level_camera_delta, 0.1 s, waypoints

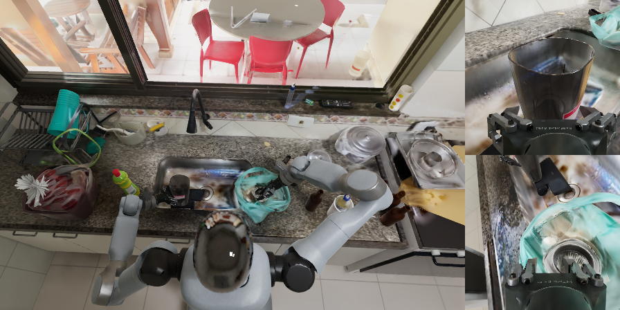R 130 1206 506, -59 80 -14, 35 41 84, 46. L -297 1276 563, 63 59 51, 66 -6 -75, 102. Camera 1287, -1 85 53, 100 1 0

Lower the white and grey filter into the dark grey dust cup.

R497502498499500500499 L500501501500500501500
